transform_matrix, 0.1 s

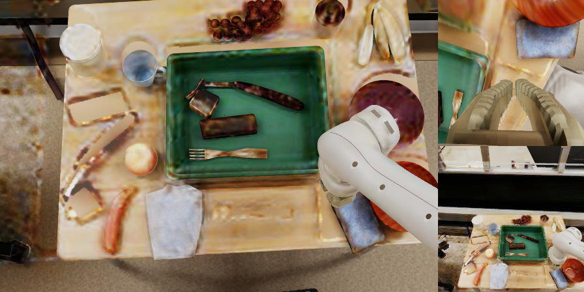R 403 -267 101, 0 -1 -100, -97 -25 0, 10. Camera 154 -20 1323, 28 -3 -96, -10 -99 0
matrix: 0.254 -0.967 0.003 0.403 -0.967 -0.254 -0.007 -0.267 0.007 -0.001 -1.000 0.101; gripper: 0.010

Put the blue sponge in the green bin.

matrix: 0.263 -0.965 0.004 0.392 -0.965 -0.263 -0.007 -0.279 0.008 -0.002 -1.000 0.102
